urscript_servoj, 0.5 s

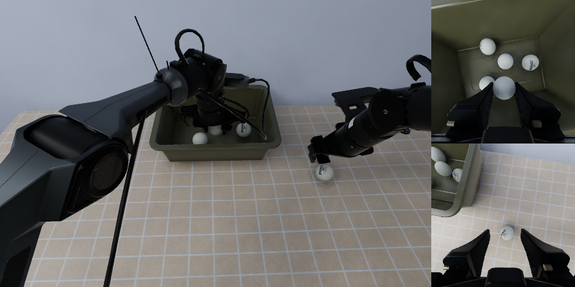R joints 12 104 -60 2 27 -2, 398 -211 83, 41 8 -91, 22 -98 1, 65. L joints -28 136 -120 6 58 -23, 494 35 74, 35 -6 -93, -17 -98 0, 39. Camera 15 23 519, 69 2 -72, 0 -100 -2
servoj([0.2028, 1.8069, -1.0521, 0.0277, 0.4631, -0.0269]) # right
rq_move(88) # right
servoj([-0.4896, 2.3779, -2.1017, 0.1053, 1.0141, -0.3942]) # left
rq_move(156) # left

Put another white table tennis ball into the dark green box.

servoj([0.1962, 1.8136, -1.0243, 0.0371, 0.4401, -0.0325]) # right
rq_move(85) # right
servoj([-0.5124, 2.4641, -2.1922, 0.1349, 1.0110, -0.4415]) # left
rq_move(167) # left
